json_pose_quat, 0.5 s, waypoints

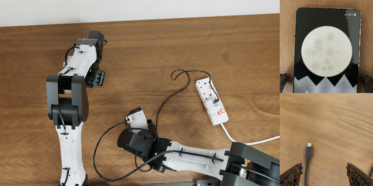R 235 51 75, 69 23 -68, 34 -94 3, 48. L 472 264 15, 6 40 -92, 99 -16 -1, 85. Camera 10 26 902, 39 1 -92, -4 -100 -3
{"right": {"position": [0.235, 0.051, 0.075], "rotation": [0.056, -0.903, -0.161, -0.394], "gripper": 0.048}, "left": {"position": [0.472, 0.264, 0.015], "rotation": [0.138, -0.747, -0.632, -0.153], "gripper": 0.085}}

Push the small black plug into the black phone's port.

{"right": {"position": [0.240, 0.076, 0.066], "rotation": [0.064, -0.896, -0.152, -0.413], "gripper": 0.047}, "left": {"position": [0.469, 0.255, 0.017], "rotation": [0.066, -0.767, -0.634, -0.073], "gripper": 0.086}}
